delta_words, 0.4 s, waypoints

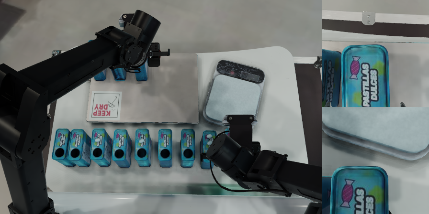R 151 791 192, 0 85 53, 100 1 -1, 35. L -92 750 435, -2 89 46, 100 1 2, 51. Camera 872, -4 93 36, 100 4 0

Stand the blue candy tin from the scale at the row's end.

R right 3 down 5 near 3 tipnear 1 tipright 1 close 12 L right 1 down 11 away 7 cw 1 close 1
